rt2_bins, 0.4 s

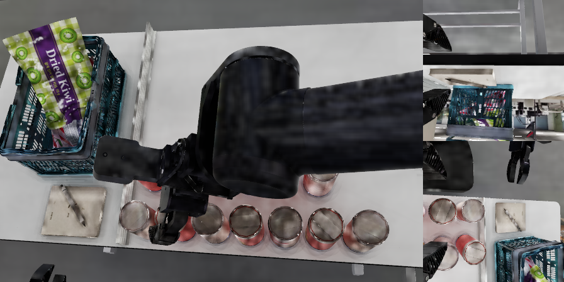R 292 -12 253, 2 53 -85, 100 -5 0, 85. L 183 289 32, 95 -4 -31, 31 -2 95, 54. Camera 145 -206 866, 38 16 -91, 3 -99 -16

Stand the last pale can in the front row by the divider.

1 128 128 128 128 128 128 33 128 128 128 128 128 128 114
